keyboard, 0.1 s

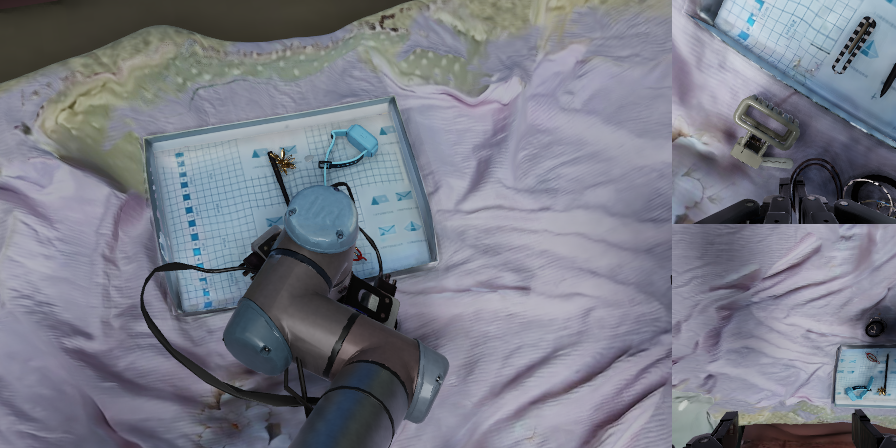R 366 940 333, -12 88 47, -98 -2 -21, 88. L -32 1317 362, -6 99 -16, 71 15 69, 6. Camera 1396, 0 93 37, 100 0 0

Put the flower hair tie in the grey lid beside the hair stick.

L> x6
